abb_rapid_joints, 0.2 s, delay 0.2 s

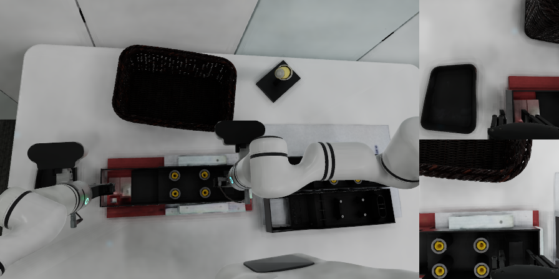R joints 81 123 -141 -69 -117 -82 269, 213 47 65, 0 -1 -100, 1 -100 1, 37. L joints -1 -59 -48 -102 -66 43 154, 212 358 47, 18 -13 -98, 1 -99 13, 28. Camera 148 208 858, 22 -14 -97, -4 -99 14
T_ROB_R: MoveAbsJ [81.1,123.3,-141.3,-69.1,-117.3,-82.1,268.8], vmax, fine, tool0;
T_ROB_R: g_MoveTo 36.6;
T_ROB_L: MoveAbsJ [-0.9,-58.9,-48.3,-102.2,-65.9,42.6,153.9], vmax, fine, tool0;
T_ROB_L: g_MoveTo 28.4;

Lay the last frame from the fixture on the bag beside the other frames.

T_ROB_R: MoveAbsJ [82.3,122.9,-143.8,-67.5,-115.4,-79.1,268.9], vmax, fine, tool0;
T_ROB_R: g_MoveTo 37.3;
T_ROB_L: MoveAbsJ [-1.1,-60.1,-47.7,-100.8,-65.6,42.0,154.7], vmax, fine, tool0;
T_ROB_L: g_MoveTo 27.8;
